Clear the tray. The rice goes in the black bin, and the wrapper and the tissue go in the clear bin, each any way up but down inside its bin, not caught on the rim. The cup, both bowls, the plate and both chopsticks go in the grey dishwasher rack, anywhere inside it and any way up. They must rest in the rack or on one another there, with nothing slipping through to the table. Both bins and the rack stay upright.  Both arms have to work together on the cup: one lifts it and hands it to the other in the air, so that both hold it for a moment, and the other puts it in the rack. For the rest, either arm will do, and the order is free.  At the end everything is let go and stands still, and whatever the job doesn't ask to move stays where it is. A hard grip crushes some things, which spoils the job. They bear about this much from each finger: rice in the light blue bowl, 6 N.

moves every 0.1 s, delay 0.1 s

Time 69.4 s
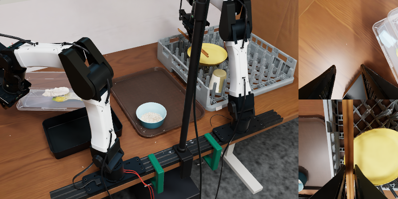C540 R550659540494599511590500544014 L381659434455587520541500591041

R525511536504497505500
R517520521500497504500
R508521510499496504500
R504522506499497504500
R501515502501498504500
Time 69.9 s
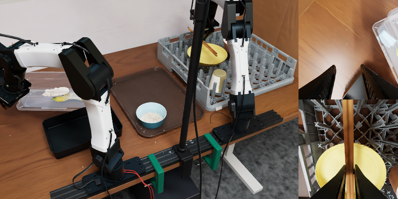C540 R562666552492599515590500544014 L381659434455587520541500591041

R499507499503498504500
R496508497501500502500
R495506496500502499500
R495498498
R497495499
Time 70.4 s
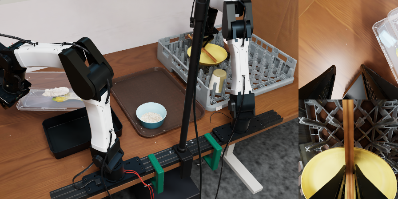C540 R562675552493599513590501544014 L381659434455587520541500591041

R497495498
R497495498
R497495498
R497495498
R497495498
R497495498
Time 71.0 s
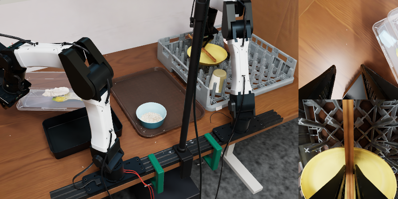C540 R562675553494599514590500543014 L381659434455587520541500591041

R497495498
R497496499
R497496499
R497495499
R497495499
R497495499
R497495499
R497496499
R497496499
R497495499
R497495499
R497495499
R497495499
R497495499
R497496499
R498496499
R498496499
R499496499
R499496499
R499496499500499501514
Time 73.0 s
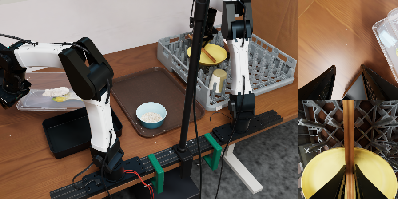C540 R562675552494599514591499542014 L381659434455587520541500591041

R499496499500499501514
R499496500500499501508
R499496500
R499495500
R499495501
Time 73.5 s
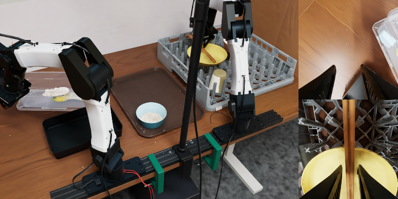C540 R562675552494599514591499542027 L381659434455587520541500591041

R498477501502499502500
R497459502503499502500
R482451486504491505500
R468453469505483509500
R455468451503476510500
R449478444503473510500
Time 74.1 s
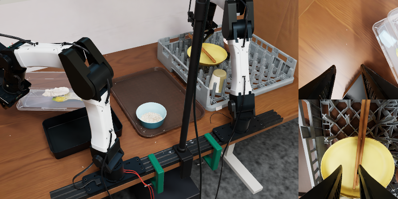C540 R557664544491599512587502550027 L381659434455587520541500591041

R448491441502472509500
R449500439500472508500
R452503436498472507500
R452503437498473508500
R452502438499473508500
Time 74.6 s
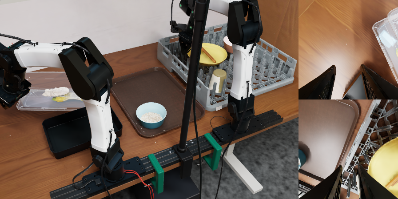C540 R536663517480598505563509577027 L381659434455587520541500591041

R452502437498473508500
R453502436497476508500
R453502436496479508500
R454510437494479506500
R455518439492480504500
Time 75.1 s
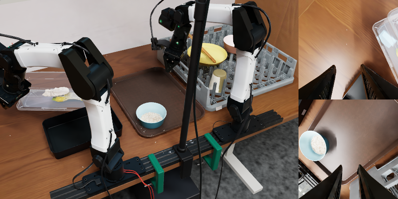C540 R517666490474596494530514594027 L381659434455587520541500591041

R463520448493483503500
R469521456493486502500
R477525466494490500500
R481528472494491500500
R488533482495495499500
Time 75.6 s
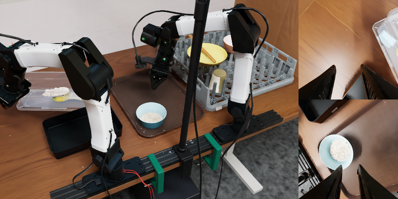C540 R503673471472595484506518598027 L381659434455587520541500591041

R494535490495498499500
R500527499498500498500
R503517504501501496500
R501508505501501497500
R499507505
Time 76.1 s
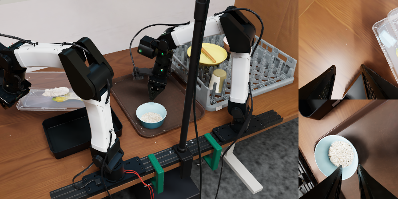C540 R501682468474595482504519598027 L381659434455587520541500591041

R499506503
R499506503
R499506503
R498506503
R498506503
R498506503
R498505503
R498505503
R498503503
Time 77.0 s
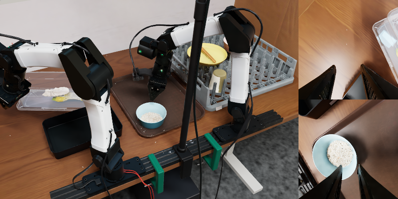C540 R502683468475595483505519598027 L381659434455587520541500591041

R498502503
R498502503
R498502503
R498502502
R498502503
R498501503
R498501502
R498501502
R498501502
R498500502
R498500502
R498500502
R498500502
R498500502
R498500502
R498499502
R498498502
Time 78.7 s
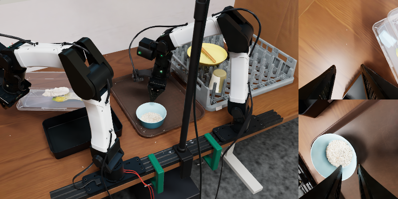C540 R502684469476596483505519598027 L381659434455587520541500591041

R498498502
R497506503
R496515504
R498523502
R504529499
R507530498
R508529498
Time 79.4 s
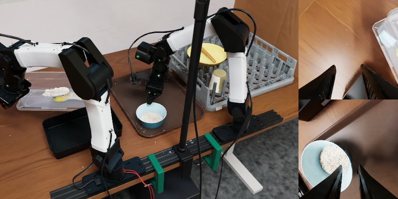C540 R499690470473595484504518598027 L381659434455587520541500591041

R508520498
R508512498
R506505498
R505504499
R505504499
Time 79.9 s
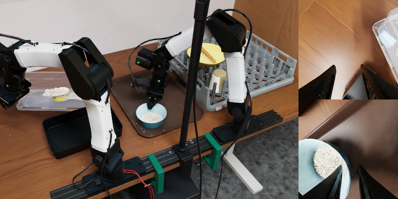C540 R499696470475595483505518598027 L381659434455587520541500591041

R505504499
R505504499
R505504499
R504503499
R503502499
R502501499
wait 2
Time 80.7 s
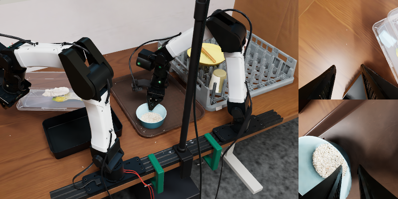C540 R500697469476595483505519598027 L381659434455587520541500591041

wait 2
R500500500500499500495
R500500500500499501495
R500500500500499501492
R500499500500499500492
R499499499500499500492
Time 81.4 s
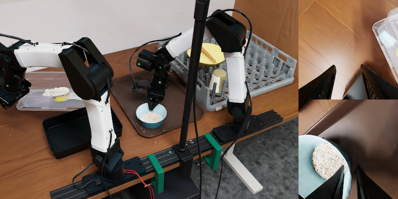C540 R501697469476595483505519598018 L381659434455587520541500591041

R499498500500499501493
R499498500500499500495
R499498500500499500495
R499498500500499500495
R499498500
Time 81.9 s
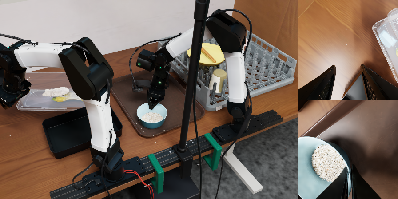C540 R501697469476595483505519598005 L381659434455587520541500591041

R499498500
R499498500
R493471503502500504506
R487444506503500508500
R472431502503495515500
R458425498502490522500
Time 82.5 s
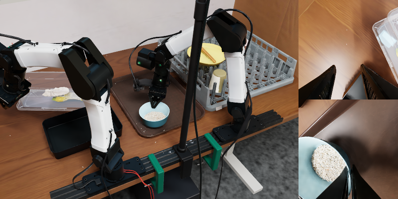C540 R502692469479596481505520598005 L381659434455587520541500591041

R441441491501484525500
R427458483501478525500
R417464477502473527500
R418467473503471526500
R422463472506470528500
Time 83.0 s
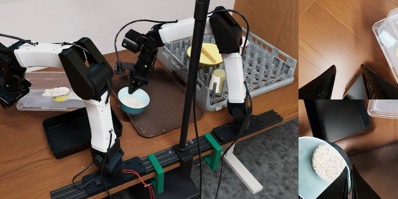C540 R477675467457588480479512597005 L381659434455587520541500591041

R422458471508469530500
R429459471511468530500
R436463470513468529500
R444469470516469528500
R448472469518469528500
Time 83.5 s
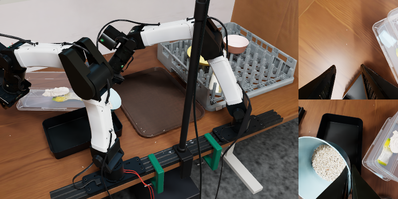C540 R448665459438574472445484582005 L381659434455587520541500591041

R454477473523472526500
R458481477527476526500
R468494478527478524500
R476507478527479522500
R486500480528482524500
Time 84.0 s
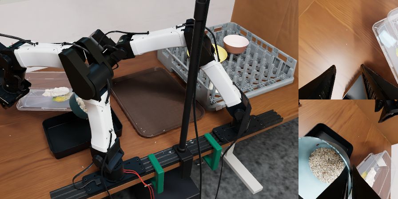C540 R430661450425559470435442549005 L381659434455587520541500591041

R494494481529485526500
R500495483528488526500
R503489485527490527500
R507496488523493526500
R508505491520496524500
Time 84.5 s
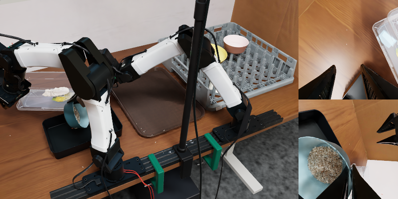C540 R426668444413541473454412513005 L381659434455587520541500591041

R511504493514498524500
R512501495509500525500
R514504493502498524500
R516516489497496520500
R503509494496498519500
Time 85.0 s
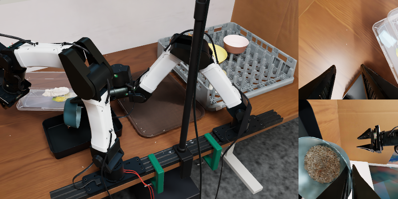C540 R430665442403504474497400496005 L381659434455587520541500591041

R489494500496501521500
R479486501496501516500
R473481499496500511500
R485487498496500505500
R498497497497500502500
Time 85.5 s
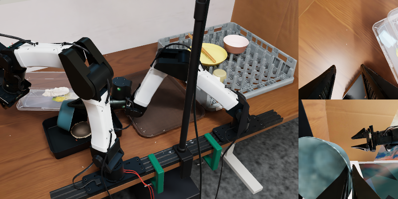C540 R425668442405485474516401497005 L381659434455587520541500591042

R502502497
R502502497
R502503497
R502502497
R502503497
R502503497
R502503497
R502503497
R502503497
R501503498
R501503499
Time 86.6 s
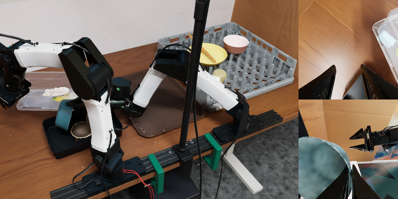C540 R425667441405483474518402498005 L381659434455587520541500591042

hold
hold
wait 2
R502479502498501499500
R505459503497502498500
R517452517488506492500
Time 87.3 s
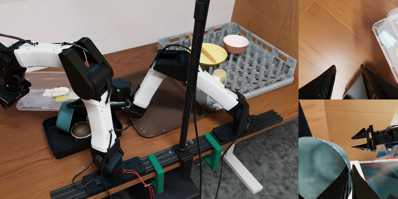C540 R426670442404488475512401501005 L381659434455587520541500591042

R527437530481511491500
R533443534476513488500
R535458533472514486500
R535473533471515483500
R535479530470515482500
